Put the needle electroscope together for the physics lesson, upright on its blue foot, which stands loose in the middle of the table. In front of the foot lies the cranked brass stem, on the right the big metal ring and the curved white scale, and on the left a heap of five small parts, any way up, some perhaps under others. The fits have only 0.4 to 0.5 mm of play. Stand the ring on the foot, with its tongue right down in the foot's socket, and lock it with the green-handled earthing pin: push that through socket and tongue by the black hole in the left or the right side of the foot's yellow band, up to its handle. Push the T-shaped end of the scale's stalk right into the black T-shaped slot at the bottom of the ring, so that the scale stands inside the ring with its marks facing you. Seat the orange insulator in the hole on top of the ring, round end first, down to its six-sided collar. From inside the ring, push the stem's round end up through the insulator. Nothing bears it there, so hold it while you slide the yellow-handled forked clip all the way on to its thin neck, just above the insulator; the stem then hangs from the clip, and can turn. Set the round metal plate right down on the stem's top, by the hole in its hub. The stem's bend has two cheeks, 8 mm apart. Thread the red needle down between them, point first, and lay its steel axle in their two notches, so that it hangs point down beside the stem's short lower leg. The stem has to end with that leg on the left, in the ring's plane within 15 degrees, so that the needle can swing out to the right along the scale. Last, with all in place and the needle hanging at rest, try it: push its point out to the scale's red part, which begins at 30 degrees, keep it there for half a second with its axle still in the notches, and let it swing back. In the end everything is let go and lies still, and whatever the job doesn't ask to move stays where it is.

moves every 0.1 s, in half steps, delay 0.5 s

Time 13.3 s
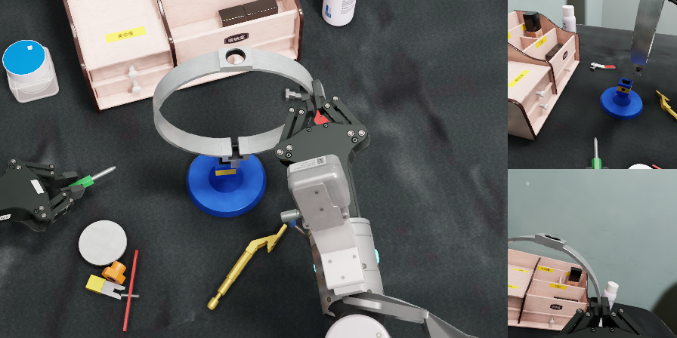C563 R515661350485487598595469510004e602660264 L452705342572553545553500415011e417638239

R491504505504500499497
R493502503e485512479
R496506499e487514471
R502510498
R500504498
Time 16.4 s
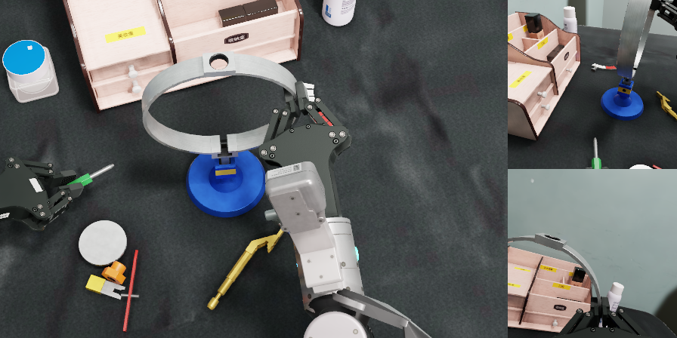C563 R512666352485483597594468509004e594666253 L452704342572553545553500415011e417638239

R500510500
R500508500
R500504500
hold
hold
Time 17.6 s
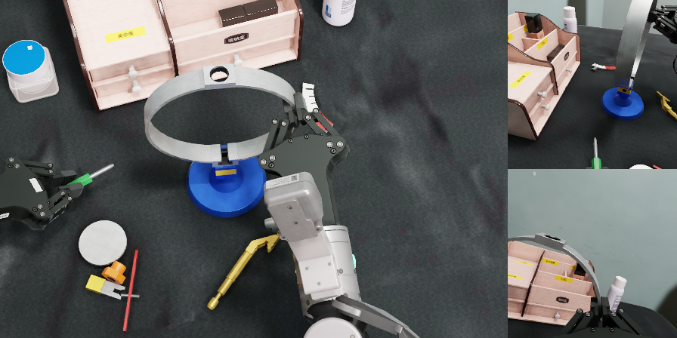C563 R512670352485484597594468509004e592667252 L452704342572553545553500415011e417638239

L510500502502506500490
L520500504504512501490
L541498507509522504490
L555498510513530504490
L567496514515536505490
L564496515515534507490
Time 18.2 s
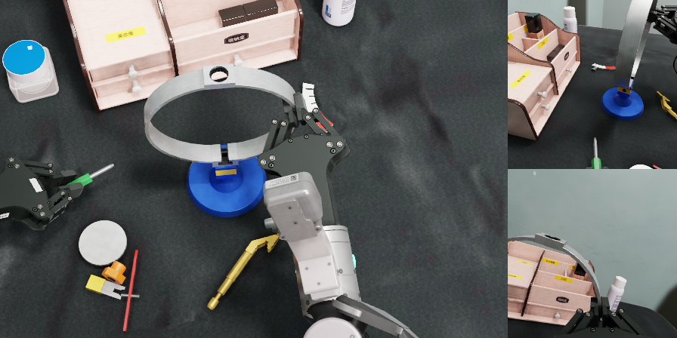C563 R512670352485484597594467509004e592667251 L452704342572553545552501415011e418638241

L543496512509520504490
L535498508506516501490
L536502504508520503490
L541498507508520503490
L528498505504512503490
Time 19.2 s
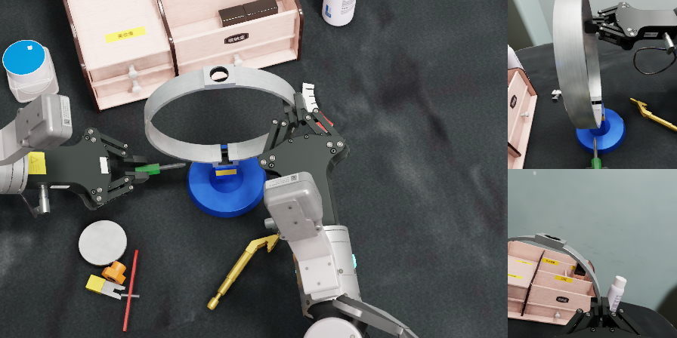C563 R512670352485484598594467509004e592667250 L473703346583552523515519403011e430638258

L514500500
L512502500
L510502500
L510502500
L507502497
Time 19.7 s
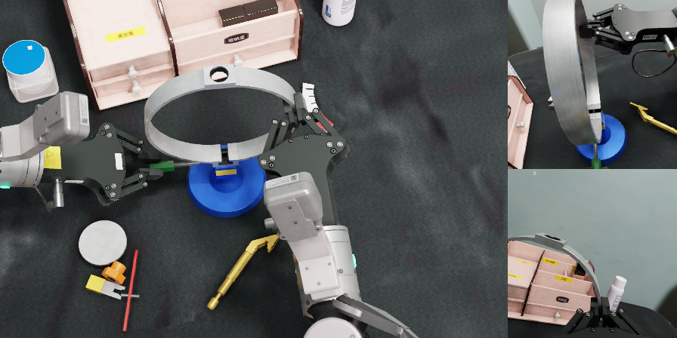C563 R512670352485484598594467509004e592667250 L477703347583551521511521403011e432636261

L505502497e496492501
L502502498
L498502498
hold
hold
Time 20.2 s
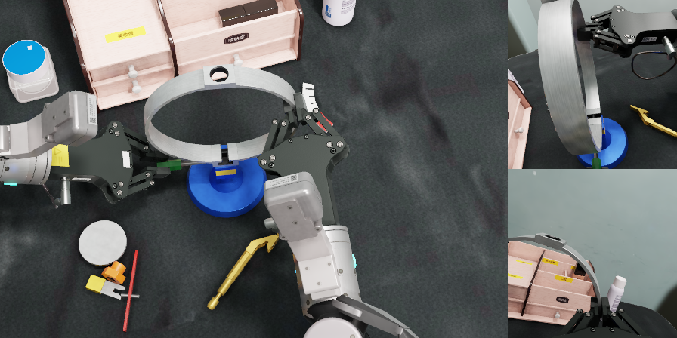C563 R512670352485484598594467509004e592667250 L478702347583551520510521403011e432636261

hold
hold
hold
hold
hold
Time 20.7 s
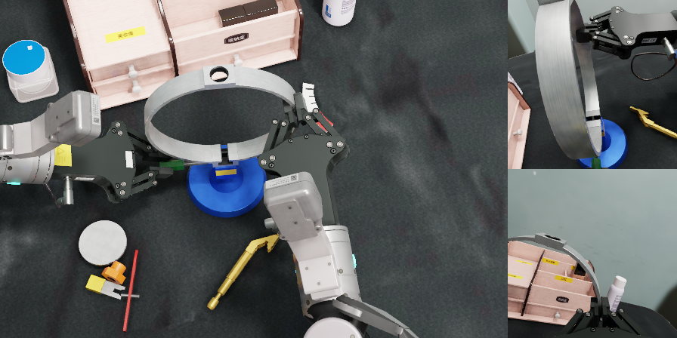C563 R512670352485484598594467509004e592667250 L479702347583552520510521403011e432635262

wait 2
L502500500
L504500501
L504500501500502502490
L504500501
L506502501
L506504499
L506502499
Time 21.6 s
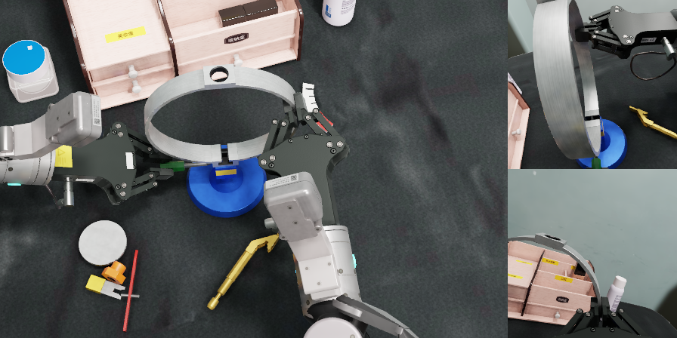C563 R512670352485484598594467509004e592667250 L479703347583552520510521403011e432635262

L506502499e501490508
L508502499e501490508
L505504497
L508500499
L510500502
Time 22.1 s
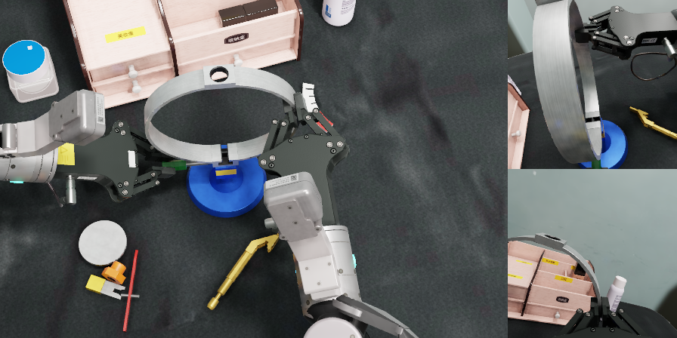C563 R512670352485484598594467509004e592667250 L479702347583552519509521403011e432635262

L512500500
L516500501
L516500501
L516500501
L516500501
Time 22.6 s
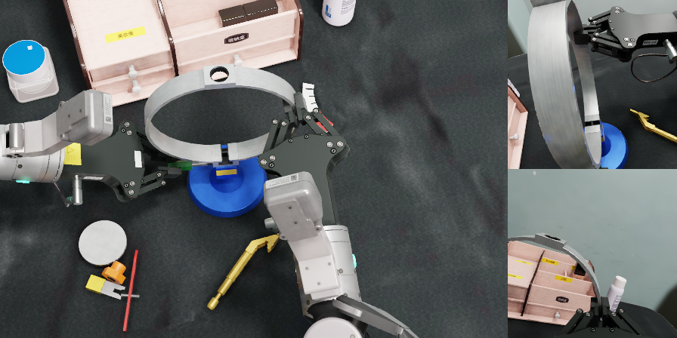C563 R512670352485484598594467509004e592667250 L481703347583552519509521403011e432634263

L518500503
L516500503
L518500501
L516500501
L514500502e503492509
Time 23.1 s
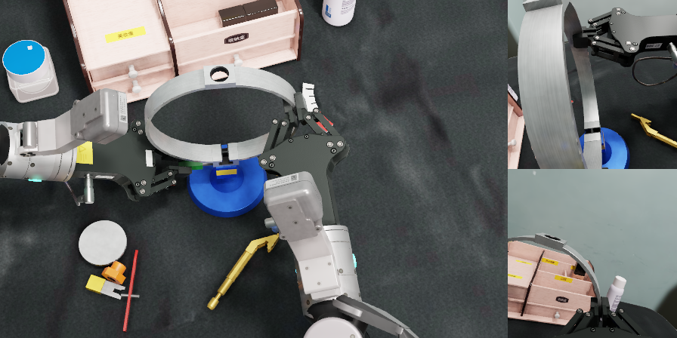C563 R512670352485484598594467509004e592667250 L485703347583553519509521403011e432634263

L510500502e503492509
L506500501
L506500501
L504500501
L504500501
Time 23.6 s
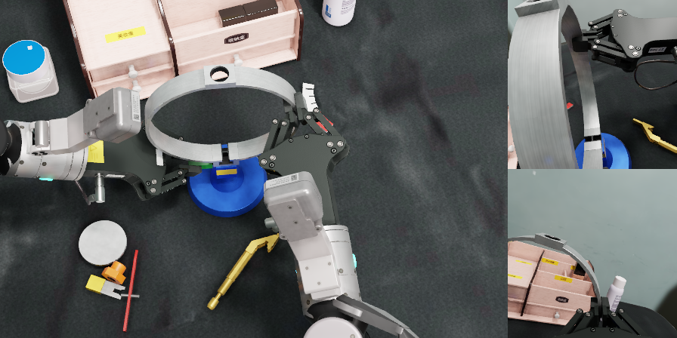C563 R512670352485484598594467509004e592667250 L488703347583552519510521403011e432634263

L504500501
L504500501
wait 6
L500500500
R500500498
R500500498500500500514 L500500500500500500514
R500500500500500500508 L500500500500500500508
R502500500500500500505 L500500500500500500505
hold
hold
hold
hold
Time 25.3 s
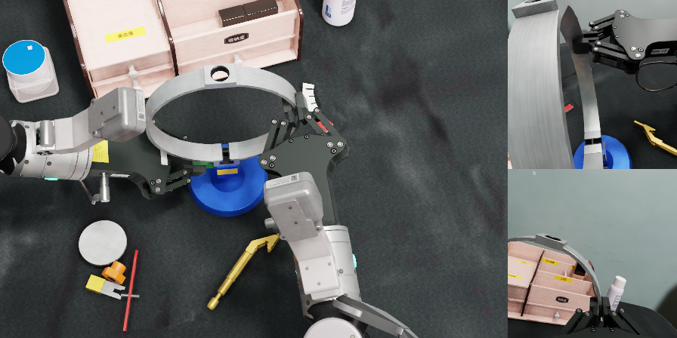C563 R512670352485484598594467509013e592667250 L489703348583552519509521403019e432633263

hold
R501500494 L492498499
R502502488 L486494498
R505506472 L471484493500502502500
R507508459 L457476490
R507512459501492494500 L442478486503508507500
R506514465502488488500 L432486480504516511500
R506512477502490490500e529494485 L448492487503512509500
R504512487502484488500e538490494 L448500485504516513540
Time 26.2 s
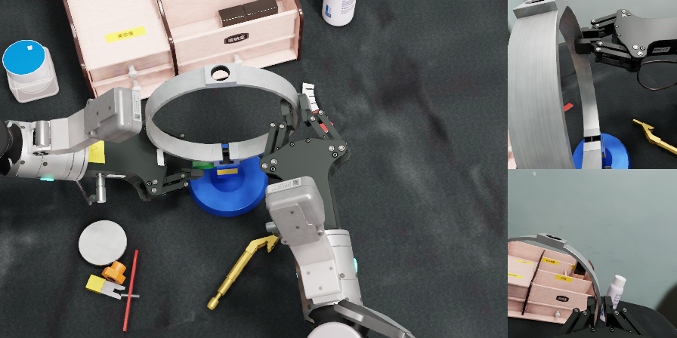C563 R513670349485484598594468509012e594667249 L486702347583553518508521403019e431632263

R509514494503480482500 L439502475505526519540
R511510498505486485500 L453500488503518515536
R507510497505482483500 L462500487503518517517
R504514499508474477500 L454504475502526523506e508464524
R509514506510474475514 L451502477504528525500e507452528
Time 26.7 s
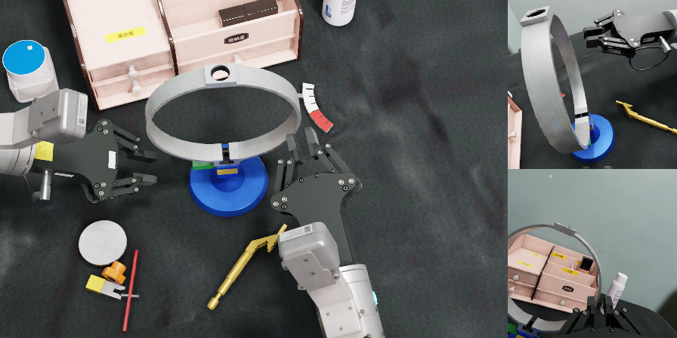C563 R514673341474484595590461518012e602665246 L472699341580559509494523403031e428628263

R507514507510474475514 L449506477503530531500
R509514508511474473508 L463504479501528529500
R510514510513476472500 L475502479501528529500
R508514510513476474500 L489502482501528529500
R506514511513476474500 L495500485501524531500
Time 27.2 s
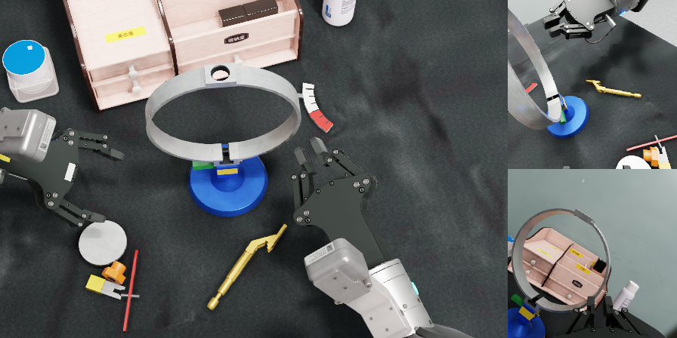C563 R516677341453486587576444532017e614659250 L459699336569572495470523408066e429621268

R508514514513478472500 L504498487499522530500e503444515
R508512514515478472500 L512498488499522528500e513444519
R507512516515478472500 L510500492500516524500
R507514518513480472500 L515500495500510514500
R507512518513480472500 L509500497499506506500
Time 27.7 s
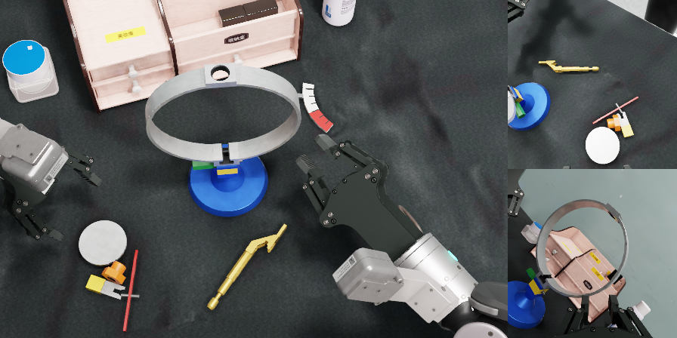C563 R517682342431492572552425541025e623651257 L453701331544588482444511418066e430612271

R507510518515480470500 L506500499e512484510
R507510519515482470500 Le511482508
R505510519513482470500 L496500501
R505508519513482470500 L500500500
R506506521515482470500
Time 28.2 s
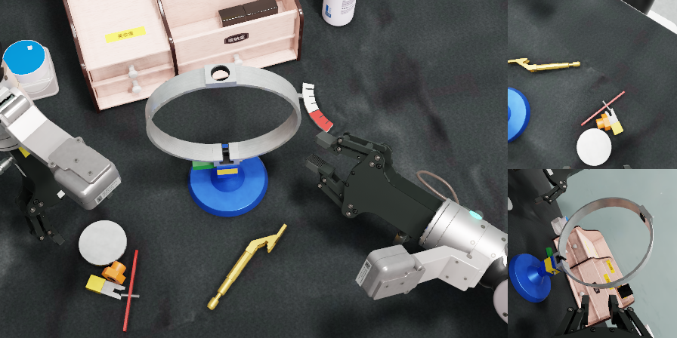C563 R518686344417504556522411539025e627644263 L455700329527594478434501425066e431603273

R504508521515482470500
R504508521513482470500
R504508521513482470500
R506506523513484470500
R504506523513484470500
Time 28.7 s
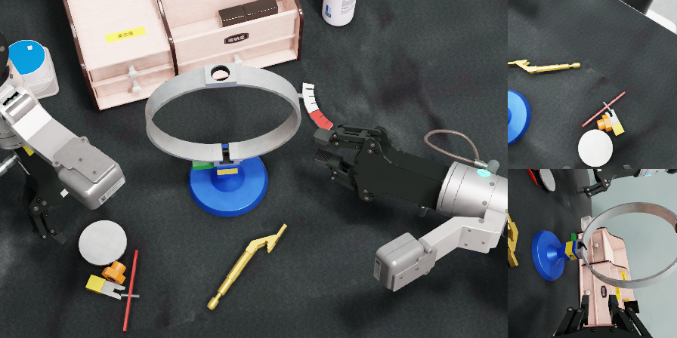C563 R519690347412522542490405529025e628638270 L455700329526594477433501426066e433602275

R500504522513482470500
R498504522512482470500
R498504522512484470500 Le506492503
R498504524513484470500 Le506492503
R496504522512482470500 L496500499
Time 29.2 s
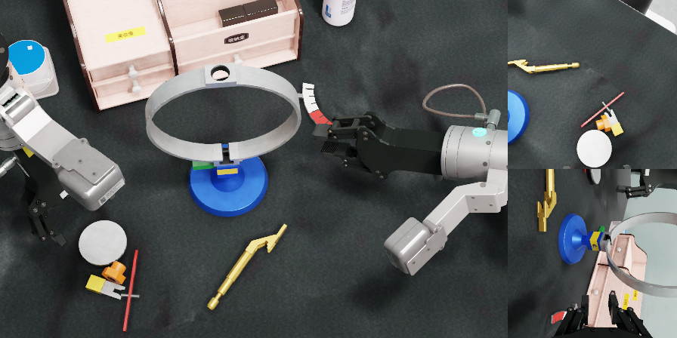C563 R521694351416543532459410514025e626634276 L455701329526594477433500426066e433601275

R496504524512484470500
R498502524512484470500
R498504522512484470500
R495504526512484470500
R496504524510484469500
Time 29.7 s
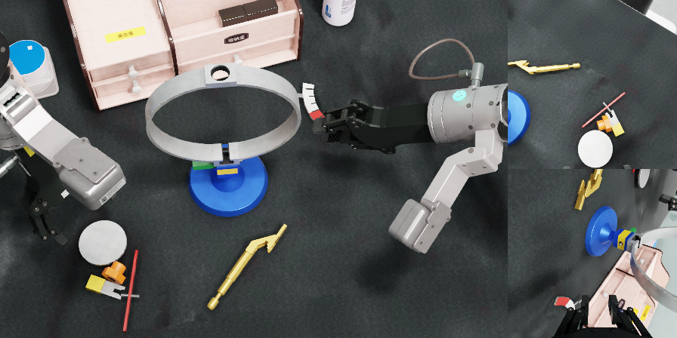C563 R522698356427564524434425498025e621630283 L455700329526594477433501426066e433601275

R496504524510484469500
R495504526510482467500
R495504526510482467500
R495502528510484469500
R496502524509488473500
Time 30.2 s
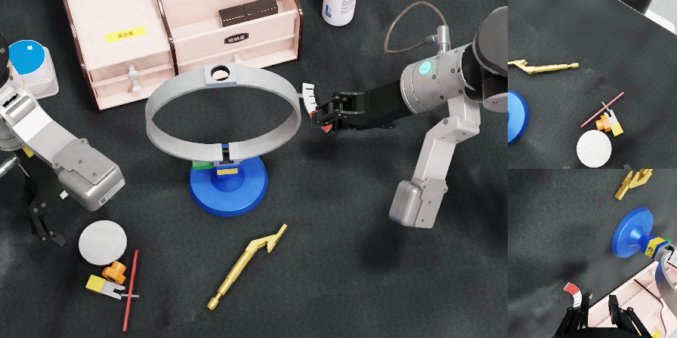C563 R523700361445581521416448481025e613627291 L455701329526594477433500426066e433601275

R495500517505492481500
R497500516505492485500
R499502518505490483500
R497502516505490481500
R496498511504494489500
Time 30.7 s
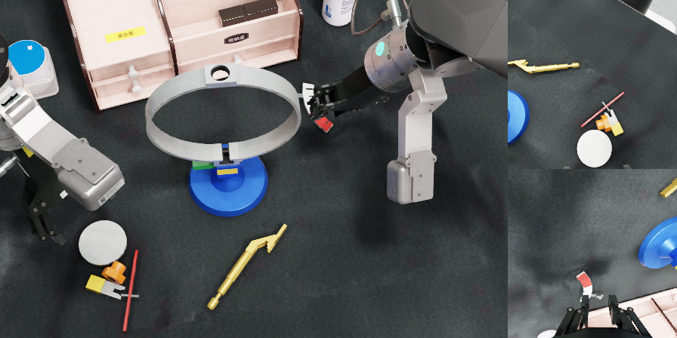C563 R524703366467592521409476466025e601624298 L455701329526594477433500426066e433601275

R496498511504496491500
R500500512504494489500e473476514
R495498507501496494500e482478511
R499494508
R497496504
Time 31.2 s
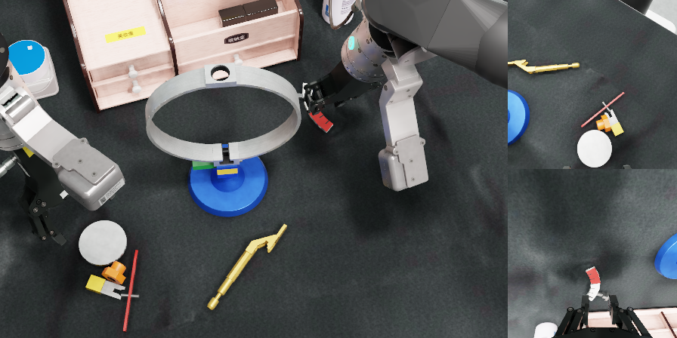C563 R524704369479595522409490459025e593621302 L455701329526594477433500426066e433601275

R494496501
R496496501
R498498502
R498498500
hold
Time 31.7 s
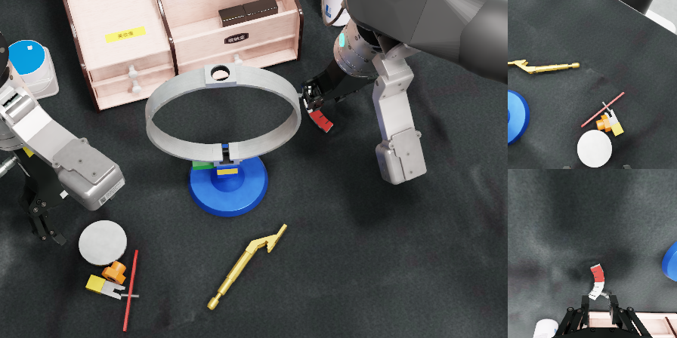C563 R524704370483596523410495457025e590619303 L455701329526594477433500426066e433601275

hold
hold
hold
R498510502 L502510498
R495520503500498498500 L505520495
R495536507 L508540487
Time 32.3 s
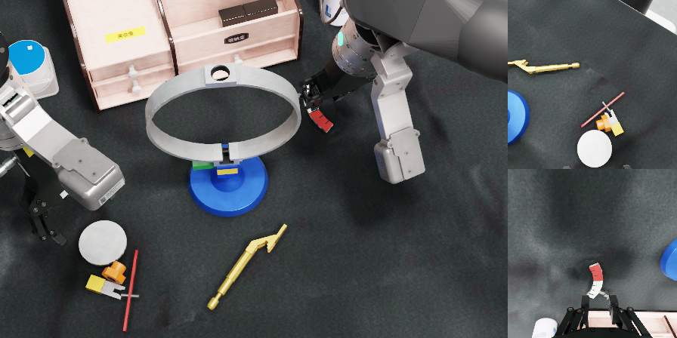C563 R524704370483596523410494457025e589619303 L455701329526594477433500426066e433601275

R495546507 L511552484
R497544506 L511550484
R499538504 L509544485
R500528502500500498492e484498501 L504530491500498502493
R502520500500500498492e489494502 L501520494500498502493
R503508505502500498495 L501510496500500502495
R502504502 L498506498e493512495
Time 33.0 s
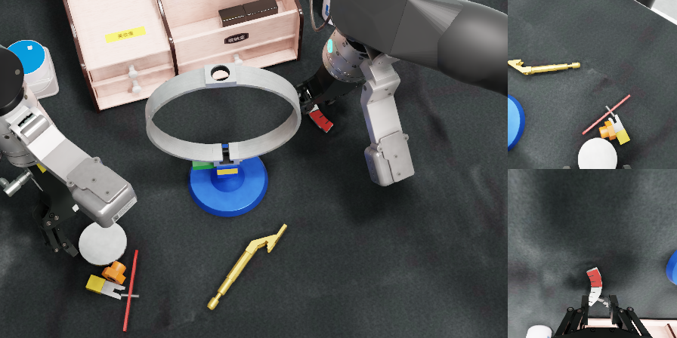C563 R521711372483596523410495456025e584620303 L458709327527594477433501426066e434604276

R502504498500500500483 L498504498500500500460e493510495
R502504498498500500483 L500502498500498498460
R502504498498500500487 L496502497500498500460
R504504501500500500487 L496502497500500500460
R504502499500500500487 L496502497500500500460
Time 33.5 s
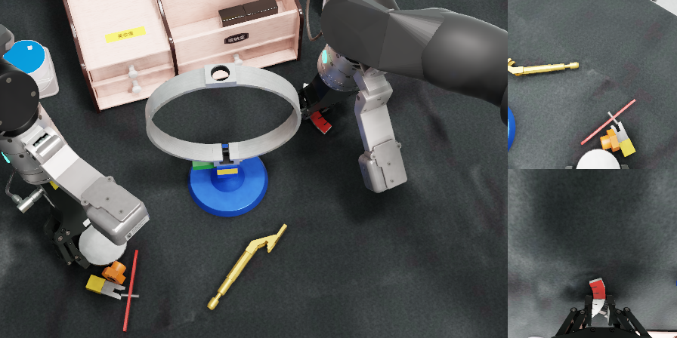C563 R521715373484596524410496456018e580621303 L459713326525594477433500426060e435607276

R504502499 L496502499
hold
hold
hold
R500496498 L496498499
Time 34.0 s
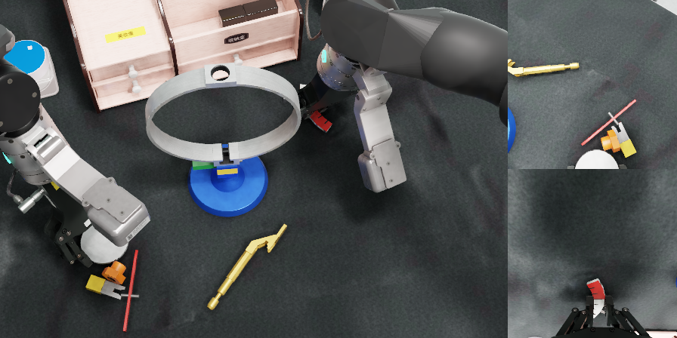C563 R521715373483596523411495456014e580621303 L459713326526594478433501426055e434607275

R500488498 L492494501
R500468500 L477488506
R497448504 L465486512
R494446509 L462494518
R495456507e509468508 L465504514500498500490
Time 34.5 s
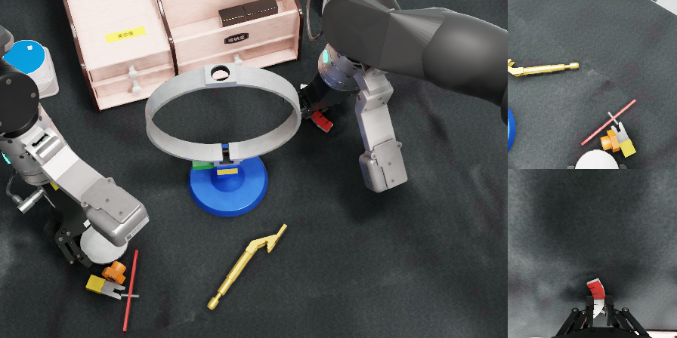C563 R521715373484596523410496456014e581620303 L459713326526594478433501426055e434607275

R495474505e503474507 L484508509
R501486508 L497508506
R499494504 L505502505500500500514
R497492506 L505498505500500500513
R497492506 L503488505500500498510
